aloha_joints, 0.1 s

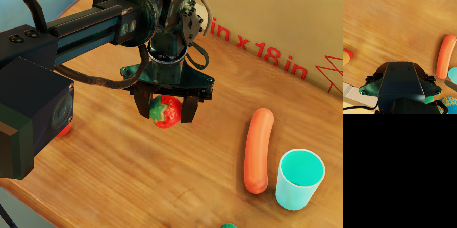R joints 9 15 14 0 62 -20, 323 48 76, -2 0 -100, 47 -88 -1, 35. Camera 25 -178 595, 46 34 -82, 59 -81 0
[0.152, 0.257, 0.250, -0.007, 1.074, -0.349, 0.69]

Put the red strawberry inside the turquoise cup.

[0.026, 0.257, 0.217, -0.005, 1.103, -0.452, 0.00]
